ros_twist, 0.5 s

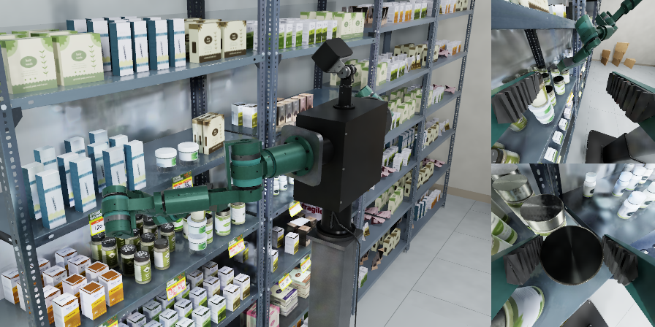R 528 -213 119, 62 -46 -64, -59 -81 0, 66. L 350 157 311, 29 -93 -24, -95 -30 0, 80. Camera -710 1447 1041, 55 -76 -34, -81 -58 0

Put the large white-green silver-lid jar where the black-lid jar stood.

right_twist: {linear: {x: 0.006, y: 0.004, z: 0.006}, angular: {x: 0.00, y: -0.02, z: -0.01}}
right_gripper: {position: 0.077}
left_twist: {linear: {x: 0.000, y: 0.000, z: 0.000}, angular: {x: 0.00, y: 0.00, z: 0.00}}
left_gripper: {position: 0.080}
